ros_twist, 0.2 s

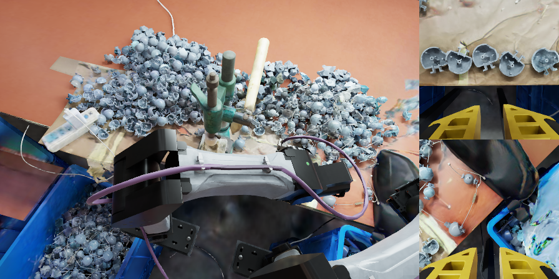R 180 -358 208, 29 -29 -91, -71 -71 0, 13. L 191 -103 109, 35 3 -94, 3 -100 -2, 14. Camera -35 1 702, 44 14 -88, 31 -95 0

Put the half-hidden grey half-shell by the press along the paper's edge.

right_twist: {linear: {x: 0.000, y: 0.000, z: 0.000}, angular: {x: 0.00, y: 0.00, z: 0.00}}
right_gripper: {position: 0.013}
left_twist: {linear: {x: 0.000, y: 0.000, z: 0.000}, angular: {x: -0.01, y: -0.02, z: 0.01}}
left_gripper: {position: 0.013}
